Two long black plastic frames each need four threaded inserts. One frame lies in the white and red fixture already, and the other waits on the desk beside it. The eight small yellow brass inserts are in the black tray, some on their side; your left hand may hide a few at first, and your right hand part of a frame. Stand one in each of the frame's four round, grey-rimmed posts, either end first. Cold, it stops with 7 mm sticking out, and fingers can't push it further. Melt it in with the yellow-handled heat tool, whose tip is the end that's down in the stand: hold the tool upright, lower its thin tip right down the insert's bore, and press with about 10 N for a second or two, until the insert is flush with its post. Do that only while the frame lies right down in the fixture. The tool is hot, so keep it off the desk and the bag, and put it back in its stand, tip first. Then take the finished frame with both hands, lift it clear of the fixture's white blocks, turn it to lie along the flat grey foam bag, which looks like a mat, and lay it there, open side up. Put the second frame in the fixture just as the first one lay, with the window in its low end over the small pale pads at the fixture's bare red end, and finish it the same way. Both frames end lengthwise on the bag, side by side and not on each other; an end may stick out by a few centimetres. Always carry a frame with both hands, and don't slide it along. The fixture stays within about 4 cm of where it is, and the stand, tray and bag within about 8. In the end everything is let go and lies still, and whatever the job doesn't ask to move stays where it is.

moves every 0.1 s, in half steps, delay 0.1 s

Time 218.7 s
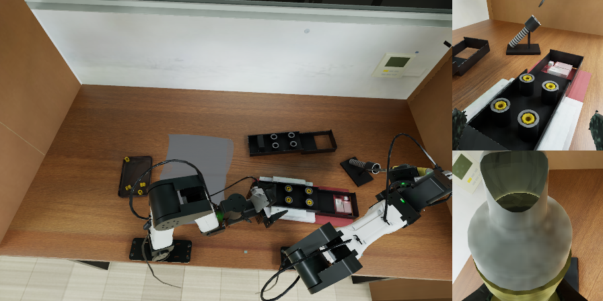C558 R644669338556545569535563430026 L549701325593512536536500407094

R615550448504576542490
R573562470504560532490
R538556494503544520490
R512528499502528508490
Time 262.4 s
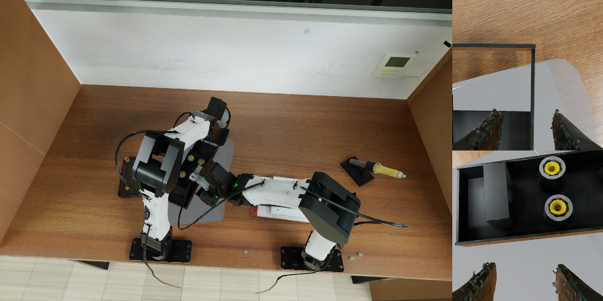C558 R477713338446578531547497588043 L496714395519589541592499460039

R405506525521486511500
R437486525519494513500
R449458529517498515500
R462448530515502515500
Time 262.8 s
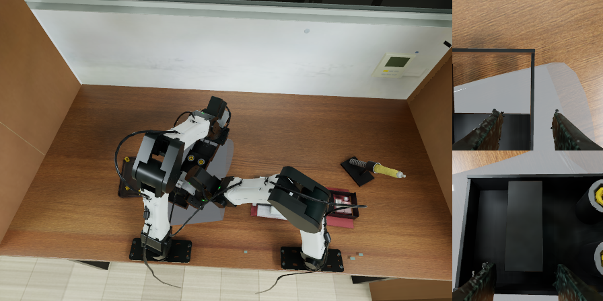C558 R468721337445578528539494592043 L496713395519589542592499460039

R464446530515502515500
R464446530515502515500
R464446530515502515500
R467452526515502513500
R479464519511502509500
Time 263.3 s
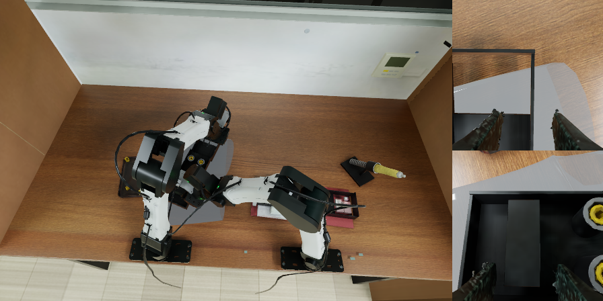C558 R464717340441575530539494592043 L496713395519589542592499460039

R493480512506502504500
R498488508
R498490506
R498492504
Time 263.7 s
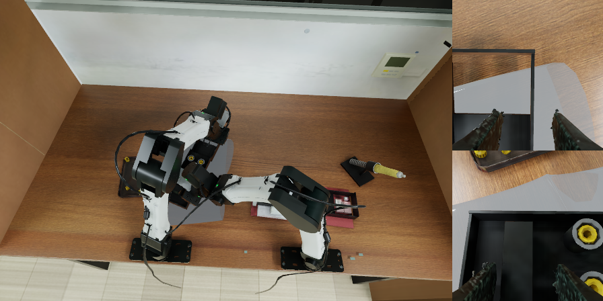C558 R463716341440573532539492592043 L496713395519589542592499460039

R498492502
R500494502
R500496500
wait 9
R494510494 L502518500
R485524487 L504538500
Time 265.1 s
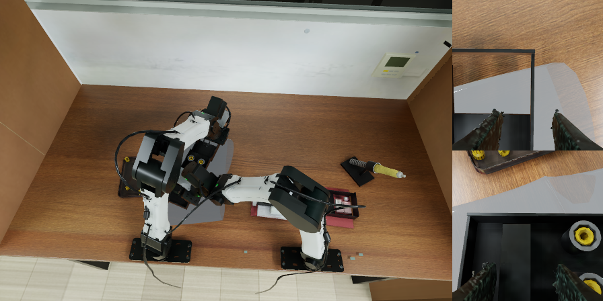C558 R463715341440573533540491591043 L496713396519589542592499460039

R489540487 L502554494
R497562488498500494500 L499568482492500502500
R508568494495502490500 L497570476490500505500
R516564493493504488500 L497564478490500505500
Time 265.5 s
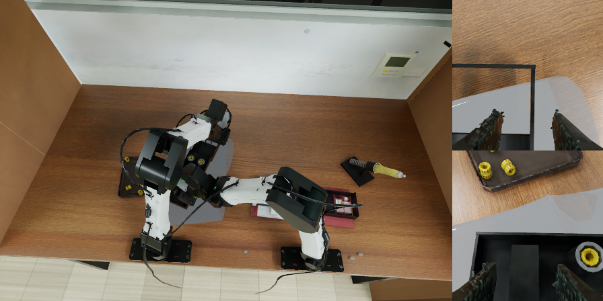C558 R459715341436569535539490592043 L498720398520587545592499460039

R516554491493502488500 L497546478492502504500
R514550491493502488500 L497532480492502504500
R514550491493502488500 L497522480494502502500
R514550491493502488500 L497520482494502502500
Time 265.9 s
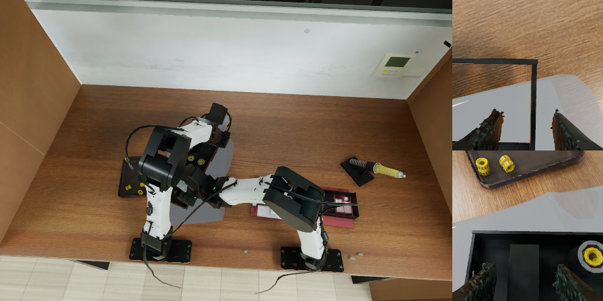C558 R459716341436569535539490591043 L498723398520588544592499460039

R514548491493502490500 L499518482494502502500
R512546491493502490500 L499518482494502502500
R514546491493502490460 L497518482494502502462
R512540491493502490460 L497518482494502502462
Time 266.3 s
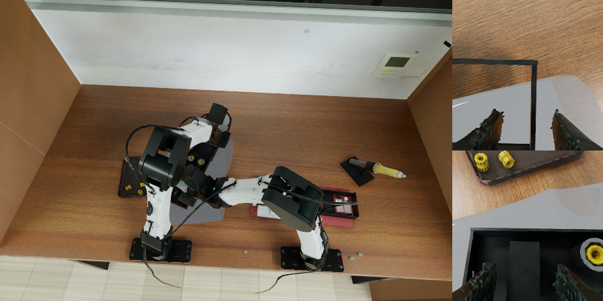C558 R459718341438570534539490592022 L498723398520588544592499460015

R510526495496502494479 L497518482494502502486
R512524495496502494478 L495518484494500504500
R512524495496502494478 L495518484494500504500
R510524495496502494490 L495518484494500504500
R510522495496502494490 L495516484494502504498
R510522495496502494490 L495516486494500504498
R510522495496502494490 L495516486494500504498
R510520495496502494490 L493516486
R510520495496502494490 L493514488
R508520496498502496490 L493514490
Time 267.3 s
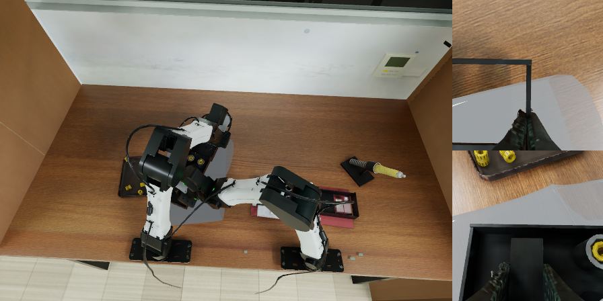C558 R459718341437570534539490592023 L498723398520588544592499460003

R508520498 L493514488
R510520495496502494490 L495514488
R510520495496502494490 L495514488
R510520495498502494490 L495514488
R508518498 L493514488
R508518498 L495514488
R508518498 L495512488
R508518498 L495514488
R508518498 L495512488
R508518498 L495512488
R508518498 L495514488
R508518498 L495514488
R508518498 L495512488
R504486498 L496484494
R500456498 L498456500
R498452500 L500450502
R500450506 L501450510
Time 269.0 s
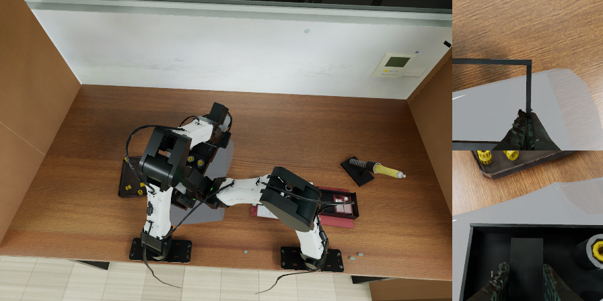C558 R459718339440573532539491592023 L498723396520590539592497460003

R499450510502500506490 L501450518510502499499
R499446512504500506490 L501448520512500499498
R499444512504500508490 L501446522512502501498
R497442512504500508490 L501444522512502501498
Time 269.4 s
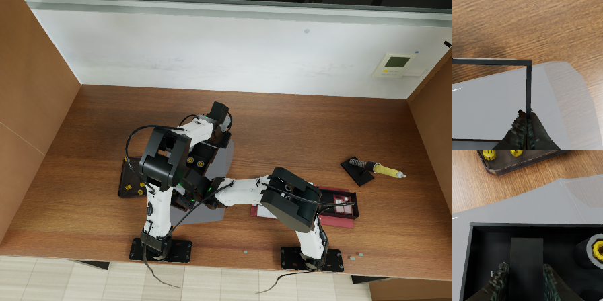C558 R459718338441574532539491592023 L498723395520591538592496461003

R497440510504498508490 L497440522512500501498
R497438510504498508490 L493438522512498501498
R489432491505480510490 L453432523514482501498
R482428471505464510490 L413426521514466503498
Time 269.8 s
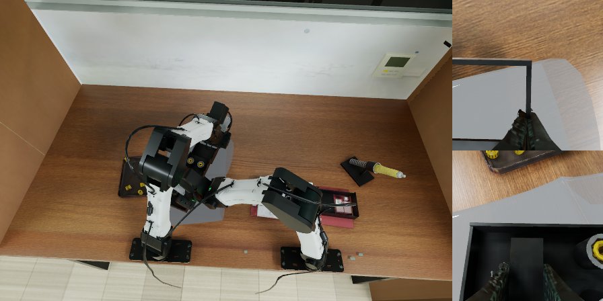C558 R459717337442576530538492592023 L498723394520591536592495462003

R476422455507450512490 L371422515516452503498
R471418451507442514490 L348418512518444507498
R476436467507452514490 L373430515520454509498
R481450487507464516490 L405444521522466509498
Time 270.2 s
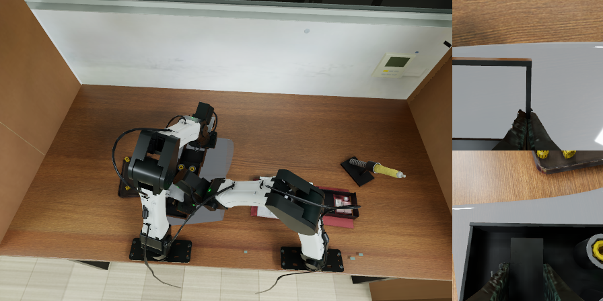C558 R457716328437577515515494599023 L482722392512592536598494484003

R486454503507480516490 L443446523520480509498
R491456515507490514490 L467442528520490509498
R491454520507494512490 L478440529522494509498
R491454522509494512490 L478438531522496509498
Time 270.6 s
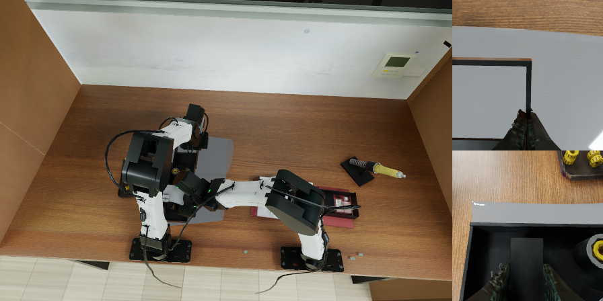C558 R457716324436576508506494600023 L475723391508593537600494493003

R491454522509496514490 L480438531520496509498
R491452522507496514490 L480440529520496509498
R493454520507498512490 L484444529520498509498
R495458518503500510490 L493452524516500505498
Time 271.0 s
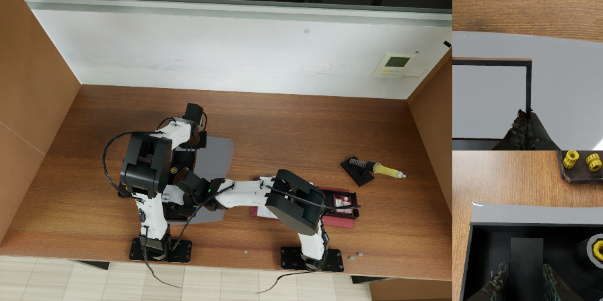C558 R456715325435575509503491600023 L472720392504591541600497496003

R495464514501502510490 L499466518512502503498
R495470512498504508490 L503478516508504502498
R494476508496504506490 L505486512504504502498
R494482508498504504490 L507490510504506500498
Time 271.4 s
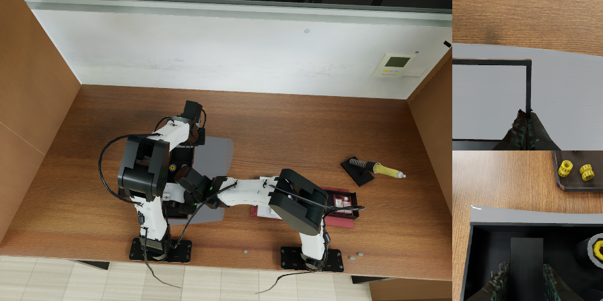C558 R456713326433574508502490600023 L471717394502590544600499497003

R494484504498504504490 L506494508
R496488500 L506498504
R498492500 L506498502
R498492500 L506498502
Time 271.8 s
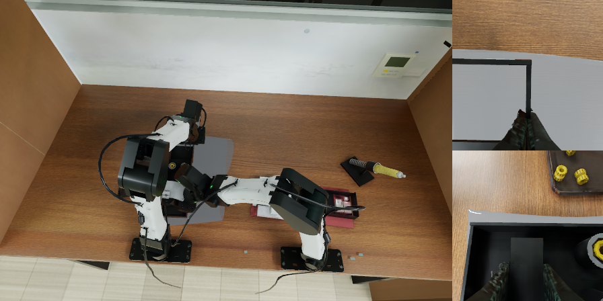C558 R456712327432573509503491600023 L471716395502589545600500496003

R498494500 L506500502
R498496500 L506500502
L506498502
L504500502
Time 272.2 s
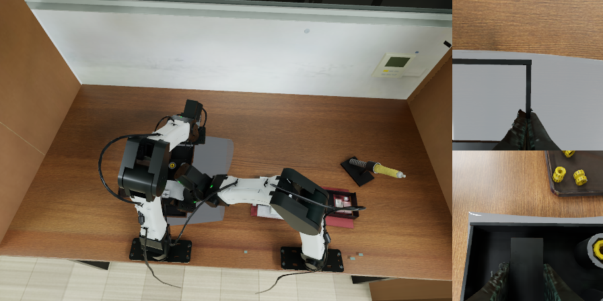C558 R455711327432573509504491600023 L472716395502589545600500495003

L504500502
L504498502
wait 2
R500514502 L502516506
R500530506 L503532510
R500542504 L500544506
R502556494 L496560496494496500498
